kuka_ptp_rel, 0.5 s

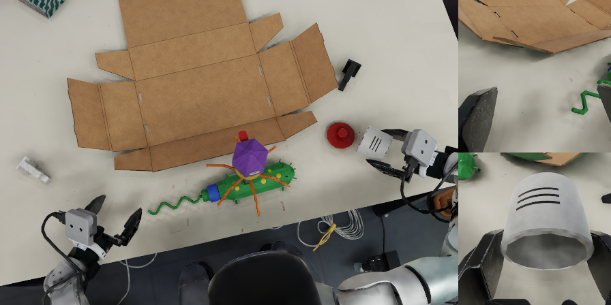R joints -17 -75 45 46 75 -35 70, 259 -309 65, 60 66 -46, 76 -65 7, 59. L joints 8 40 23 -14 -38 33 -50, 263 207 63, 71 -61 -34, -55 -79 28, 81. Camera 76 37 933, 27 -6 -96, -23 -97 0

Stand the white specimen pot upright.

R: PTP_REL {A1 -32.10, A2 -0.62, A3 9.12, A4 11.15, A5 -36.47, A6 -0.75, A7 7.17}
R: GRIP(18.1)
